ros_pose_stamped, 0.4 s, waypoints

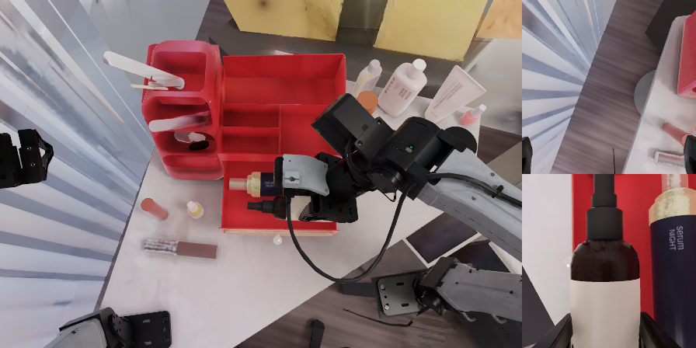R 174 -69 174, -10 50 -86, 97 -15 -20, 41. L 280 350 296, 46 -1 -89, -3 -100 0, 98. Camera 57 23 798, 28 -4 -96, -14 -99 0
right_pose: {position: {x: 0.1739, y: -0.0692, z: 0.1740}, orientation: {x: -0.750, y: -0.607, z: -0.120, w: 0.233}}
right_gripper: {position: 0.0406}
left_pose: {position: {x: 0.2804, y: 0.3502, z: 0.2955}, orientation: {x: 0.971, y: -0.014, z: 0.237, w: 0.001}}
left_gripper: {position: 0.0982}

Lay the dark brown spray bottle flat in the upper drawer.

right_pose: {position: {x: 0.1781, y: -0.0609, z: 0.1536}, orientation: {x: -0.750, y: -0.612, z: -0.120, w: 0.220}}
right_gripper: {position: 0.0000}
left_pose: {position: {x: 0.2804, y: 0.3502, z: 0.2956}, orientation: {x: 0.971, y: -0.015, z: 0.238, w: 0.001}}
